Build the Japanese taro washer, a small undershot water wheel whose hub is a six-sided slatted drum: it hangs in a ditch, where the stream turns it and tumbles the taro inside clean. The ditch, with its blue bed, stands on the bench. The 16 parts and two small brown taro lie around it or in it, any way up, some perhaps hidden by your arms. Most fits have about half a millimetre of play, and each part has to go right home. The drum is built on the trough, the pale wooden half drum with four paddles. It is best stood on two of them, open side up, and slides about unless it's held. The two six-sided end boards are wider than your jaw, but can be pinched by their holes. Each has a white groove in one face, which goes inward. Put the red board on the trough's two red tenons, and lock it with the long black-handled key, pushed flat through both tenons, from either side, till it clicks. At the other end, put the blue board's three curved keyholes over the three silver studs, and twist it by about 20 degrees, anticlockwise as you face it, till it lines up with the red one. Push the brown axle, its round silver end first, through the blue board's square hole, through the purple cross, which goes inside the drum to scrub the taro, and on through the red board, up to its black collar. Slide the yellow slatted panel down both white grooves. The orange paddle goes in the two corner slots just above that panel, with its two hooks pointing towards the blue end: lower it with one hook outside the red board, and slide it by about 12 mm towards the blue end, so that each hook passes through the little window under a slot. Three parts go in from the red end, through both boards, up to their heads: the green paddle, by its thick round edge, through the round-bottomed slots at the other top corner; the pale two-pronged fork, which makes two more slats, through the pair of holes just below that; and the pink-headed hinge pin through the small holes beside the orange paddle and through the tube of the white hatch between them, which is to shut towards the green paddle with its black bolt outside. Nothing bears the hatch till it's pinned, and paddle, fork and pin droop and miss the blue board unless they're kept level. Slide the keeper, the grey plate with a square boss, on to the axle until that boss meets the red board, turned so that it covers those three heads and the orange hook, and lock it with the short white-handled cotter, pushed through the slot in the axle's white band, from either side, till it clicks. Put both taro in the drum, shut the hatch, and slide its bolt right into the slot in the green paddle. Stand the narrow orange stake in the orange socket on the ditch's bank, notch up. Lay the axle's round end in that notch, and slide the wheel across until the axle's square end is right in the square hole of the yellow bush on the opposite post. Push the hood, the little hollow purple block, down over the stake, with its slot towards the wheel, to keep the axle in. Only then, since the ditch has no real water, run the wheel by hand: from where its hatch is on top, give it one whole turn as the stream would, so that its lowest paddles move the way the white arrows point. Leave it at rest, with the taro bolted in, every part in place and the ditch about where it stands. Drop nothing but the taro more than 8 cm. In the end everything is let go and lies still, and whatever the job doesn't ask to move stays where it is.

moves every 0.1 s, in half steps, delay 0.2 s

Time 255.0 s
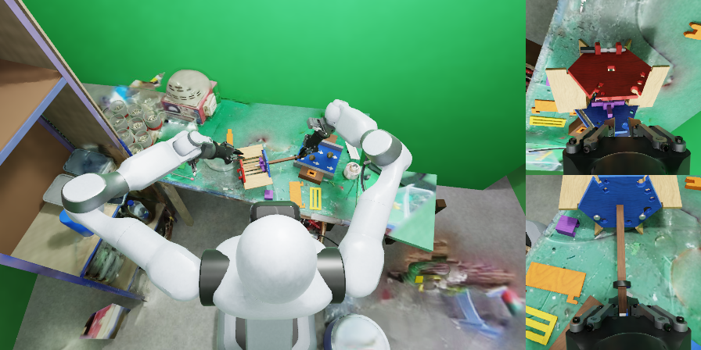C561 R551791431460591490476500597012e600678363 L486767416558573536464483592019e387684326

L471530488510490503500
L473548486508490505500
L489548487504494504500
L497538488502498502500
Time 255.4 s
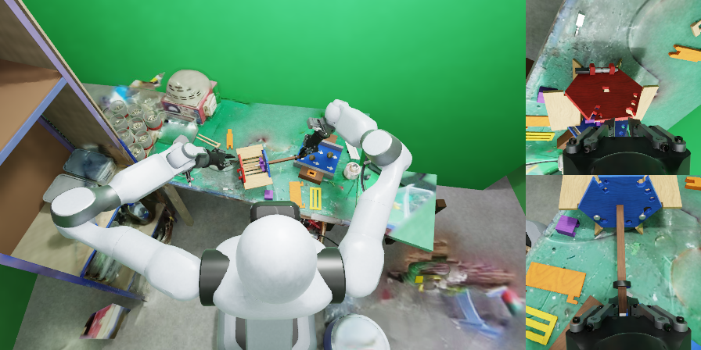C561 R551791431460591490476500597012e600678363 L480773415552572545458476587019e383687319

L504528494
L512522497
L514520499
L508518501
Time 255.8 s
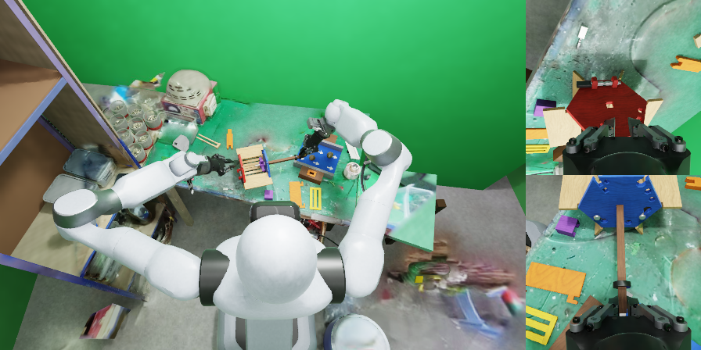C561 R551791431460591490477500597012e600678363 L481779414551572546457474587019e383689319

L506514502
L508510501
L510510501
L512510501
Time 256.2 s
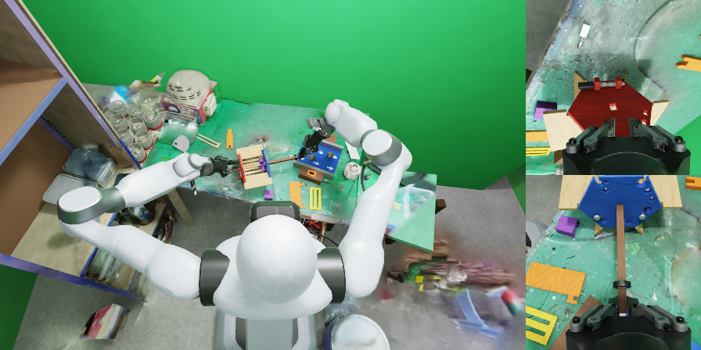C561 R551791431460591490477500597012e600678363 L482781414551572546458474587019e384689321

L510506501
L504502502
hold
hold
